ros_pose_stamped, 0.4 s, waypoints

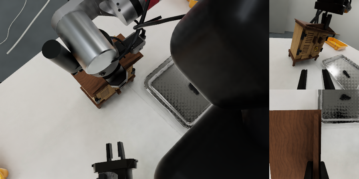R 342 -1 254, -1 -23 -97, -100 6 0, 8. L 204 143 184, 79 -60 12, -60 -72 35, 23. Camera 106 162 884, 24 -24 -94, -71 -71 0
right_pose: {position: {x: 0.3419, y: -0.0010, z: 0.2538}, orientation: {x: 0.682, y: -0.722, z: 0.080, w: 0.082}}
right_gripper: {position: 0.0077}
left_pose: {position: {x: 0.2039, y: 0.1425, z: 0.1838}, orientation: {x: 0.657, y: -0.096, z: 0.654, w: 0.361}}
left_gripper: {position: 0.0231}

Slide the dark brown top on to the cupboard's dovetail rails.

right_pose: {position: {x: 0.3546, y: -0.0024, z: 0.2518}, orientation: {x: 0.685, y: -0.720, z: 0.077, w: 0.087}}
right_gripper: {position: 0.0054}
left_pose: {position: {x: 0.2040, y: 0.1421, z: 0.1831}, orientation: {x: 0.658, y: -0.094, z: 0.655, w: 0.358}}
left_gripper: {position: 0.0228}
